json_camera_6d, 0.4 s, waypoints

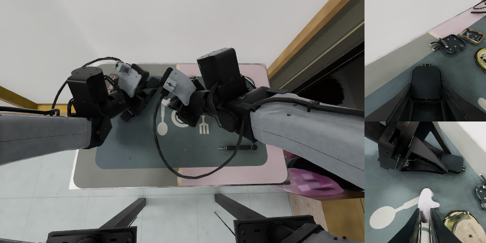R -27 -49 443, -68 -6 73, 40 -87 30, 13. L -107 -108 492, 55 -49 68, 77 61 -17, 37. Camera 453, 4 -30 -95
{"right": {"position": [-0.027, -0.049, 0.443], "rotation": [-0.613, -0.497, -0.615, 0.401, -0.866, 0.300], "gripper": 0.013}, "left": {"position": [-0.107, -0.108, 0.492], "rotation": [0.331, -0.616, -0.715, 0.770, 0.614, -0.173], "gripper": 0.037}}

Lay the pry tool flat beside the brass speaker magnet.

{"right": {"position": [-0.034, -0.121, 0.455], "rotation": [-0.646, -0.408, -0.646, 0.334, -0.911, 0.242], "gripper": 0.007}, "left": {"position": [-0.106, -0.108, 0.492], "rotation": [0.331, -0.617, -0.714, 0.769, 0.615, -0.175], "gripper": 0.032}}
